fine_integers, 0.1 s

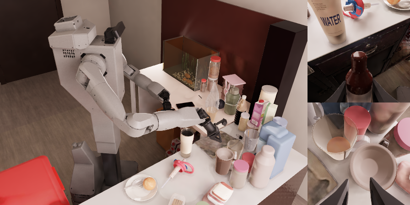R 792 -255 213, 65 -13 -75, -1 -99 16, 28. L 468 0 120, 20 -85 -49, -98 -21 -3, 33. Camera 522 -1536 1341, -9 82 -56, 99 11 0
79220,-25539,21257,28055,660,10276,2810,46775,-48,11965,17578,-14482,10613,3302

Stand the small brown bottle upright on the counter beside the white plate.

79296,-25603,21432,28038,628,10343,2819,45588,-3858,11832,16976,-14065,11023,2709
